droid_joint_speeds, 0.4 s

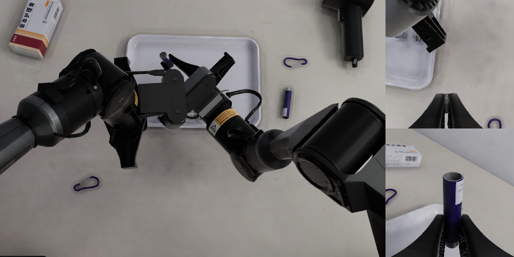R joints 44 130 -47 6 -66 -18, 380 40 86, 76 63 -16, 65 -71 27, 12. L joints -40 95 -62 -1 54 45, 253 92 133, 13 -10 -99, -99 -10 -12, 3. Camera -6 11 856, 33 -1 -94, 1 -100 1

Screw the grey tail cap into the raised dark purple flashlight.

[0.00, 0.00, 0.00, 0.00, 0.00, 0.00, 1.00, 0.18, 0.43, -0.81, -0.03, 0.19, -0.86, 1.00]
